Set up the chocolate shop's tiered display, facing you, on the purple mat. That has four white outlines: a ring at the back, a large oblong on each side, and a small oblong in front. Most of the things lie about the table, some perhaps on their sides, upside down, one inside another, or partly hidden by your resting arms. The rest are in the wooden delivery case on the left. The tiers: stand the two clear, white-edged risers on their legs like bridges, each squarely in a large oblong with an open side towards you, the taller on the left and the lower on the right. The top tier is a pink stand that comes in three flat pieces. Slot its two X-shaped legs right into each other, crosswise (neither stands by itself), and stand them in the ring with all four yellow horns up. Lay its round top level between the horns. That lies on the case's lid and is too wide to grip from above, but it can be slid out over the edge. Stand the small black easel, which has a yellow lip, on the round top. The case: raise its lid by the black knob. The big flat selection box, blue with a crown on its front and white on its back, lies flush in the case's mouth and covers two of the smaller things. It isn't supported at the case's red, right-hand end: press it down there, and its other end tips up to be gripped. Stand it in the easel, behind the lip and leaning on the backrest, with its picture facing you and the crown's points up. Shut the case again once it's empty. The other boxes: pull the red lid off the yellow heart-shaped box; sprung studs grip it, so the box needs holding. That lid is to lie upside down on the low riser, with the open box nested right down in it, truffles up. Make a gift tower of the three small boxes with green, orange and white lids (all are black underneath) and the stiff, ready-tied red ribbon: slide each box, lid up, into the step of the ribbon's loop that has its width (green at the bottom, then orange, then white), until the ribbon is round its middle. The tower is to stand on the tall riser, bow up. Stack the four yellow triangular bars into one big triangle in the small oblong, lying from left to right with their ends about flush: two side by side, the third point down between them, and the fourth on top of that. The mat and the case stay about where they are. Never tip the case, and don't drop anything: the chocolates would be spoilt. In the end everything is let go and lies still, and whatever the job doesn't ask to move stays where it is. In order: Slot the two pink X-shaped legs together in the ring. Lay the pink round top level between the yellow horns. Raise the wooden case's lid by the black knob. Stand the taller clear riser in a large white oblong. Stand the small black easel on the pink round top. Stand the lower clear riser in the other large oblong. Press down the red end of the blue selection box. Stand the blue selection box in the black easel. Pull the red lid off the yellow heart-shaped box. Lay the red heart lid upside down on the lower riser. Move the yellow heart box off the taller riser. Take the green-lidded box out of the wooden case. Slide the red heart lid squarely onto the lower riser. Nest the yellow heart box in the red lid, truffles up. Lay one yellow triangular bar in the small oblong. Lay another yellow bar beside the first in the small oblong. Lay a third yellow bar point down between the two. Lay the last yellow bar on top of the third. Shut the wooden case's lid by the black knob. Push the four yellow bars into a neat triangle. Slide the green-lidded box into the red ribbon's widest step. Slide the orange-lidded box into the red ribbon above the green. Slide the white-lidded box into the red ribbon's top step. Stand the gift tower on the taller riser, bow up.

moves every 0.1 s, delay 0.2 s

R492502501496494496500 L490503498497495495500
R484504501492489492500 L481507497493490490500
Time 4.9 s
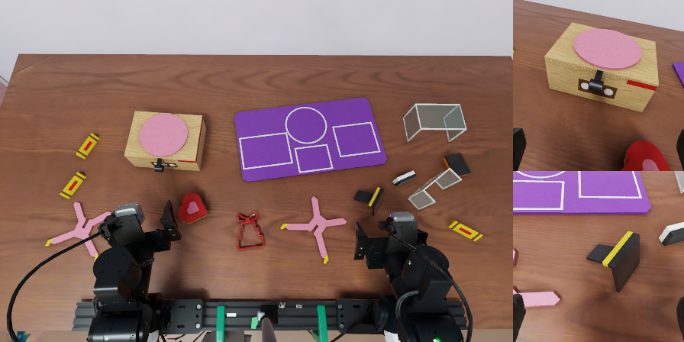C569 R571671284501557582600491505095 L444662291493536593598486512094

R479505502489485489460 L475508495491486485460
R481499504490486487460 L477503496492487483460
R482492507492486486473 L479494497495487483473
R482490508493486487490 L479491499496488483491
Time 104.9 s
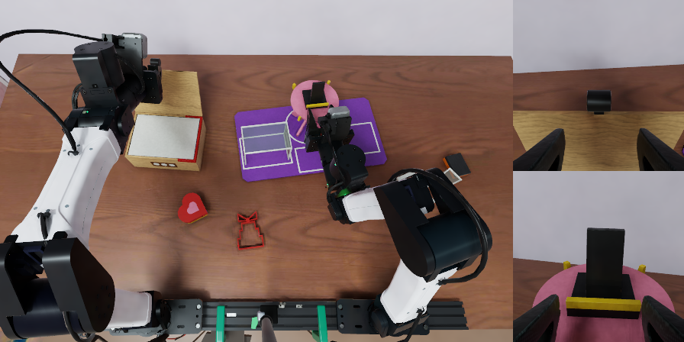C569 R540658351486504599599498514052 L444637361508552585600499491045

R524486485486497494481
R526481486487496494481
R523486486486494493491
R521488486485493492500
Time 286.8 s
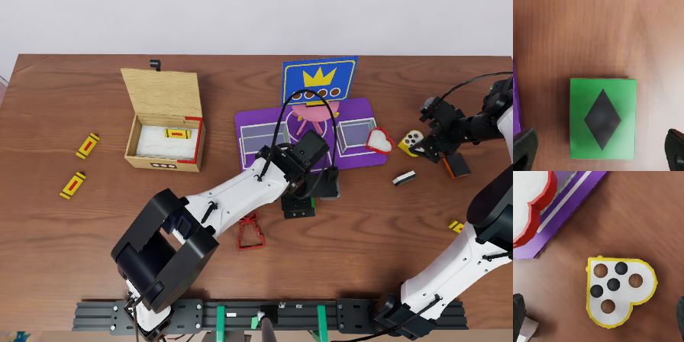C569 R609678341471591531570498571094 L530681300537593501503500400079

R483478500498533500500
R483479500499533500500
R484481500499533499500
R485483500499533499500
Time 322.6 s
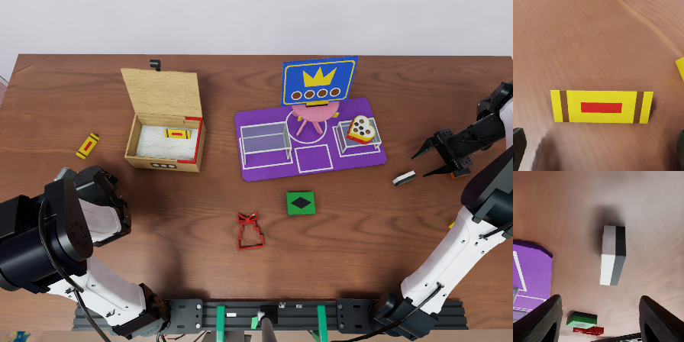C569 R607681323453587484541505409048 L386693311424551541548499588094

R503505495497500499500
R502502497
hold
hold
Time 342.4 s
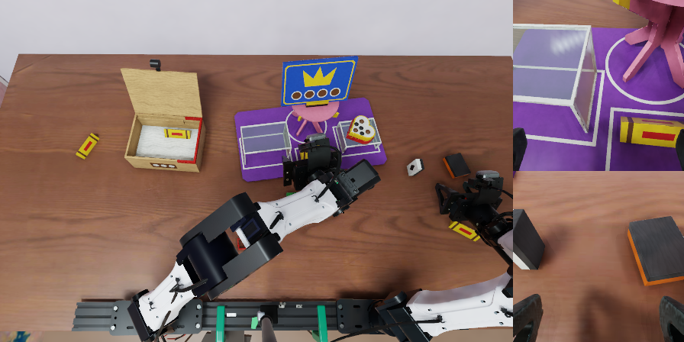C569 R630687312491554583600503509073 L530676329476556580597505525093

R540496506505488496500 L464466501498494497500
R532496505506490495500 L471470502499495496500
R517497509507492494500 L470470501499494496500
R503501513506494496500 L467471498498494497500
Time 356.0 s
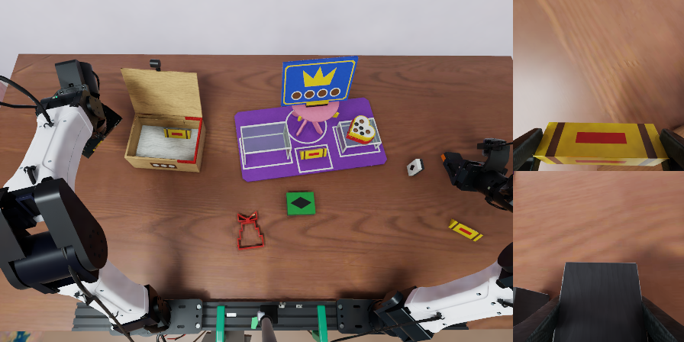C569 R629681325485568572598522499044 L405667337458587527553500585071

R496497495493511506490 L534501495501503500490
R494498493491511507490 L537501493500504500490
R491496493490512508490 L545501493500505500490
R495495497493510505490 L535501494500504500490
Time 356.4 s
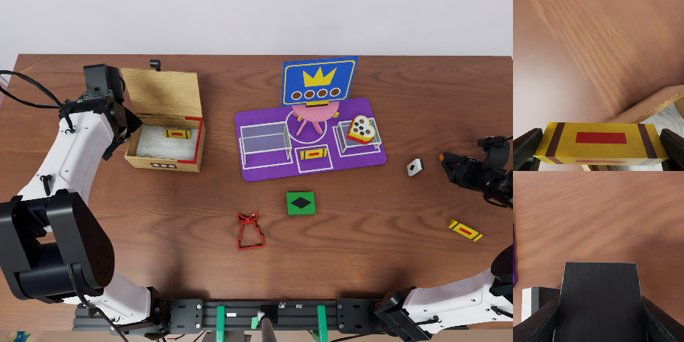C569 R626678324487574567595528487044 L417666336460587530559500580071

R497494498493511505490 L533501493500503500490
R496494496492511506490 L535502491500504500490
R495491497491512507490 L543502491500505500490
R500489501494510504490 L534502492500504500490
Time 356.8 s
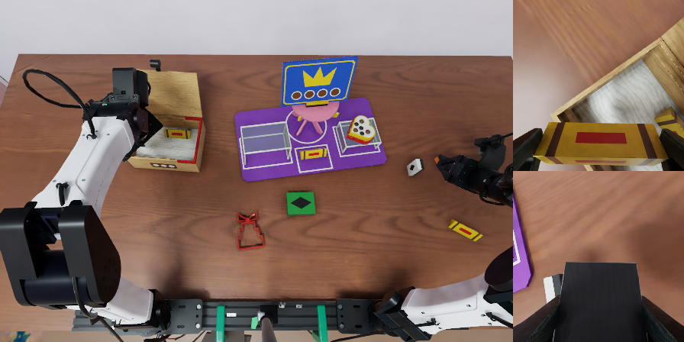C569 R622678321487579560591533476044 L429666335463587533565500576071

R502486504495511503490 L532501492500503500490
R502484504495511503490 L535502491499503500490
R499483503494512504490 L543501490500505500490
R503485506496510502490 L533501493500503500490
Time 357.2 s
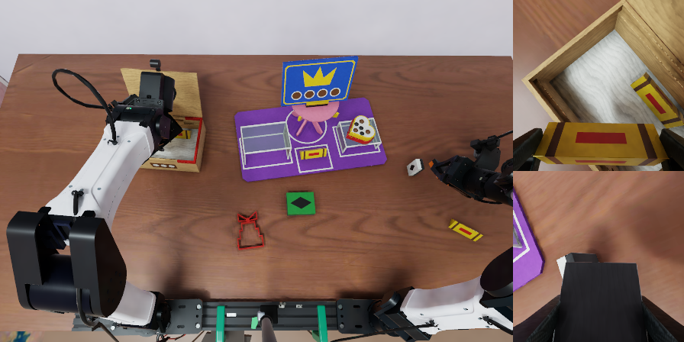C569 R617677318485584552586538464044 L441665334465587535571499570071

R503486506496510502490 L531501492501503500490
R501487504494511503490 L534501492500503501490
R499487502493512504490 L543500491500505501490
R503487505496510502490 L533500494501503500490
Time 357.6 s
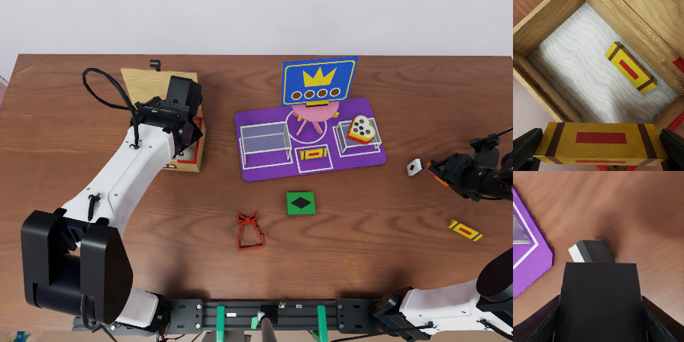C569 R614675317484587546580539454044 L453665332468587537576500565071

R503489505496511502490 L532498497502503500490
R500491504494511503490 L535498498502503500490
R497492503493512504490 L544497498502505500490
R502492506496510502490 L535498501502504500490
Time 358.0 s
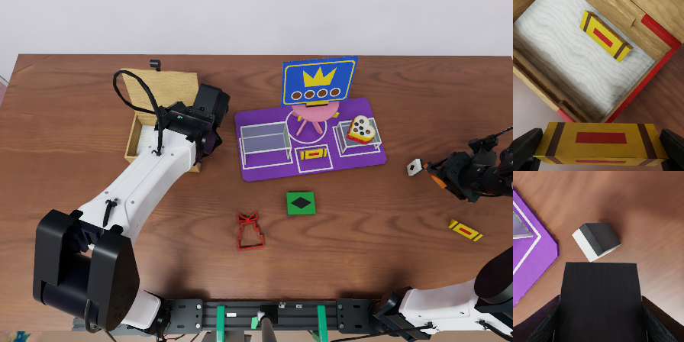C569 R611674315482590539573539444044 L464665329471587539580501559071

R502494505495510502490 L534501501501503500490
R500496503494511503490 L536504499500504501490
R497498503492512504490 L546504498500505501490
R500499504494510503490 L536504499500504501490
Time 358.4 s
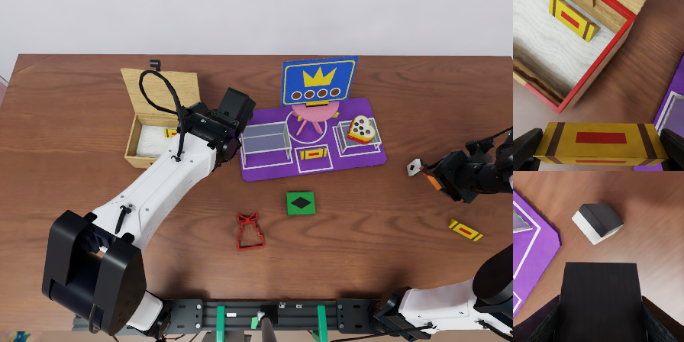C569 R608673314480592533566538435044 L475663328474587543585499553071

R500499505494510503490 L535504500500503500490
R499502503493511504490 L537503499500504501490
R496504502491512505490 L546503498500505501490
R499504503493510504490 L536505498500504501490
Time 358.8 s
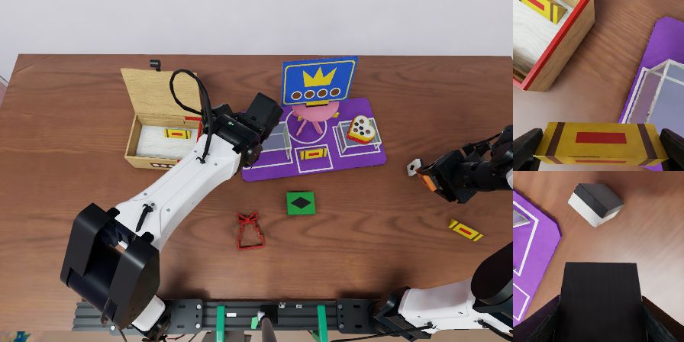C569 R605673312477593528558536427044 L487663326477587544588499547071

R499505504492510504490 L535505498501503500490
R498506502491511505490 L537504498500504501490
R495507502489512506490 L546504497500506501490
R499506503492510505490 L537505498500504501490
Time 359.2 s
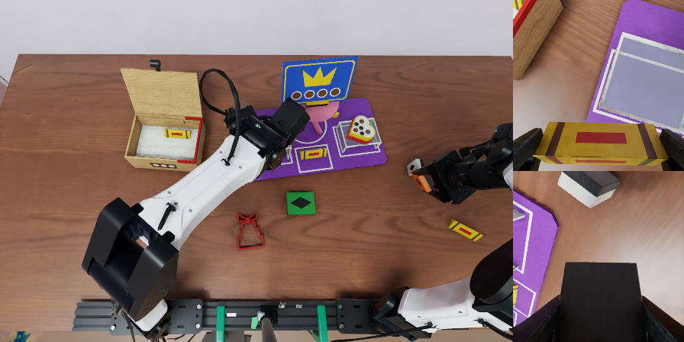C569 R602674311474594523549533419044 L498662325480587545591499541071

R499506504492510505490 L536506497500504501490
R497507503491510506490 L538506497500504501490
R493507502490511507490 L546506496501506501490
R496506504493509505490 L537507496501504501490
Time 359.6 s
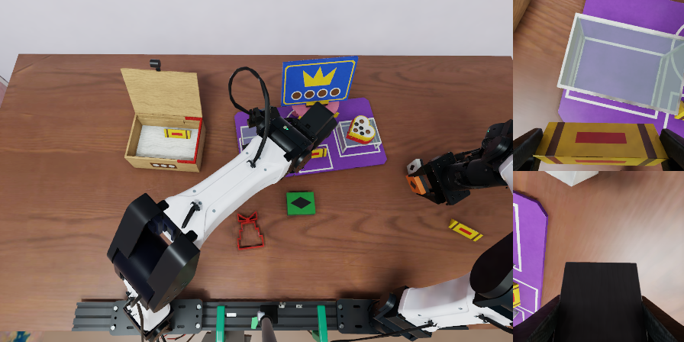C569 R599675309470594517540528413044 L510661324484587547594499534071

R495505505493510505490 L535507495500504501490
R494506504491511507490 L538506496500505501490
R491508502490512508490 L546506496500506501490
R495507504493509506490 L537508495500505501490
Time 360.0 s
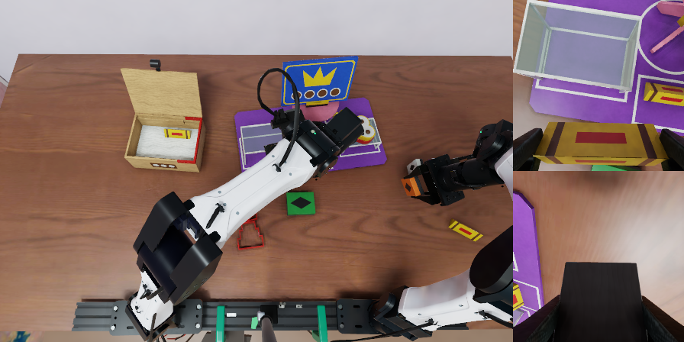C569 R596676307466593511531522407044 L522661323488587548596499527071

R492506503491511507490 L536514497500505501490
R488508500488512509490 L538517500500505502490
R490508502489512509490 L535518500500505502490
R489508502489513509490 L530530503499505502490
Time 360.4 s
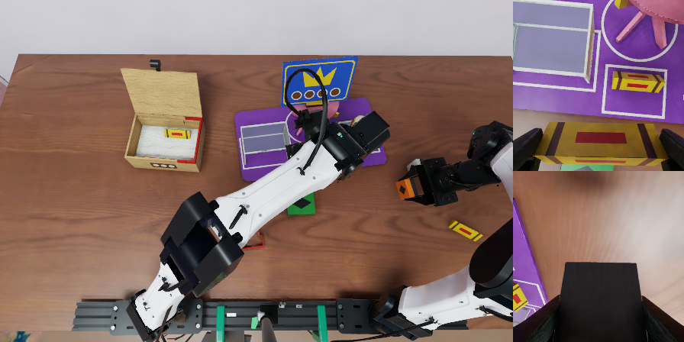C569 R592677306461592506521515403044 L533660322491587549598498521071

R487508501488515510490 L525537510500505502490
R489507502490512508490 L518534510499504502490
R494512503492509506490 L511538512499503503490
R498515503495505504490 L507537514
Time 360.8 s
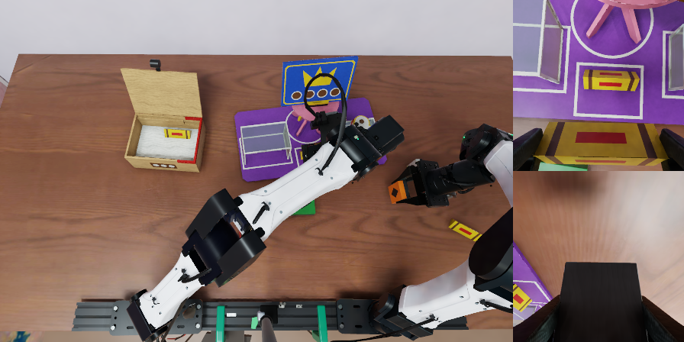C569 R588678304453589501509506401044 L542667324494586550599498517071

R499517503496503503490 L504537516
R499517502497502502490 L499538514498501502490
R499516500497502502490 L497536510497501503490
R498514499496502502490 L496537503496501504490
